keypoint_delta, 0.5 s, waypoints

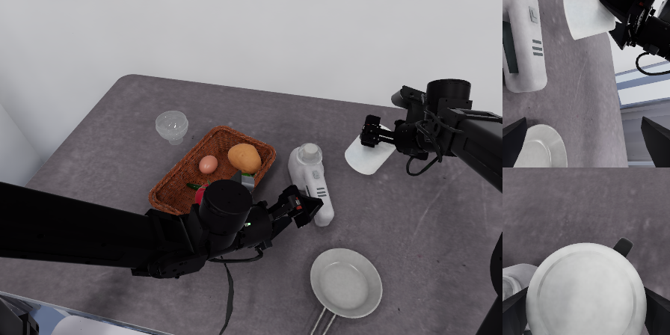R 281 483 504, -21 70 68, 95 30 -2, 79. L 87 467 304, 82 33 47, 46 -87 -17, 87. Camera 631, 0 75 66, 100 0 0

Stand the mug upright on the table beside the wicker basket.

R506493457483424510369452513 L513499558475423525542456502
